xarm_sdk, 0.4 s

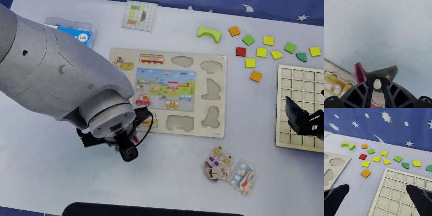R 353 -297 132, 77 24 -59, 27 -96 -3, 82. L 265 102 52, -1 0 -100, -52 85 0, 10. Camera 81 -4 794, 33 2 -94, 7 -100 0
right.set_servo_cartesian([353.1, -296.5, 131.7, -177.0, -53.7, 13.3])
right.set_gripper_position(850)
left.set_servo_cartesian([264.9, 101.6, 51.9, 179.8, -0.2, -148.4])
left.set_gripper_position(102)

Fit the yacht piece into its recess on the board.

left.set_servo_cartesian([287.3, 71.6, 52.3, 179.8, 0.1, -165.7])
left.set_gripper_position(0)
